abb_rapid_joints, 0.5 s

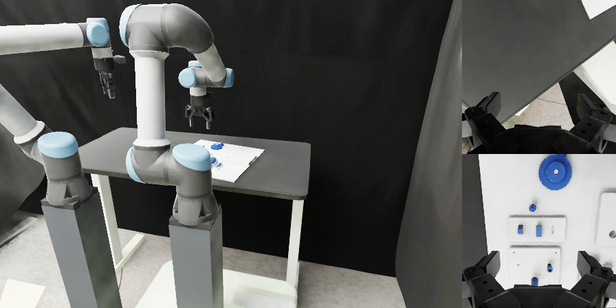R joints -177 -80 110 -120 -90 13, 508 -92 152, 0 0 -100, -19 -98 0, 85. L joints -204 -118 115 -88 -89 18, 330 253 326, 2 1 -100, -67 -74 -3, 85. Camera -807 -576 585, 90 22 -38, 24 -97 -1
T_ROB_R: MoveAbsJ [-177.3,-79.5,109.6,-119.7,-90.0,13.4], vmax, fine, tool0;
T_ROB_R: g_MoveTo 84.9;
T_ROB_L: MoveAbsJ [-204.1,-117.5,114.9,-88.4,-88.9,17.7], vmax, fine, tool0;
T_ROB_L: g_MoveTo 85.0;

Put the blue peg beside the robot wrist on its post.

Stop;
